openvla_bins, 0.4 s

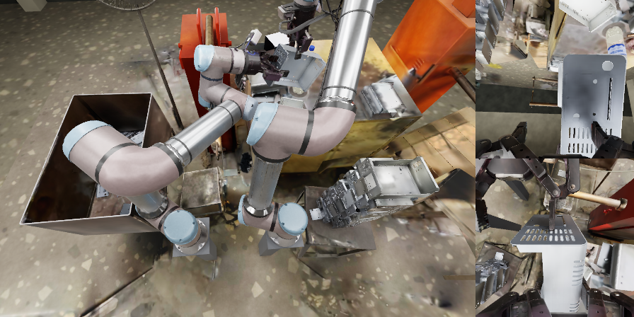R 221 -411 809, 2 51 86, -32 -81 49, 51. L 166 -341 769, 91 -11 41, -31 -81 49, 88. Camera 1013, 0 -50 -87

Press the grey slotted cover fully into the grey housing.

129 128 128 128 128 128 28 132 127 130 128 128 128 255
